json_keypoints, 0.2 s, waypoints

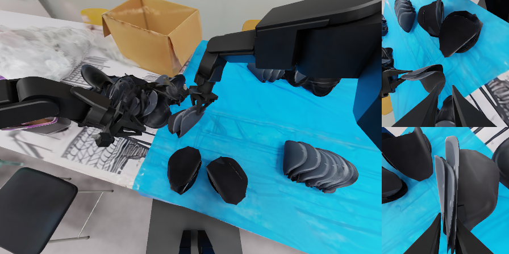R 531 -3 145, -41 24 -88, 78 59 -21, 17. L 412 186 204, -6 -69 -72, -44 66 -61, 20. Base. Camera 216 25 569, 50 0 -87, 0 -100 0
{"right": {"points": [580.2, -30.9, 250.3, 516.7, -13.2, 148.4, 545.4, 8.2, 140.8]}, "left": {"points": [419.4, 269.9, 289.8, 403.0, 199.9, 191.6, 420.6, 173.1, 216.0]}, "base": [0.0, 0.0, 0.000]}

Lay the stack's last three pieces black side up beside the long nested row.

{"right": {"points": [581.2, -33.2, 254.4, 524.2, -11.6, 150.5, 539.8, 0.1, 146.2]}, "left": {"points": [419.3, 270.0, 289.7, 402.5, 200.3, 191.3, 420.5, 172.9, 216.2]}, "base": [0.0, 0.0, 0.001]}
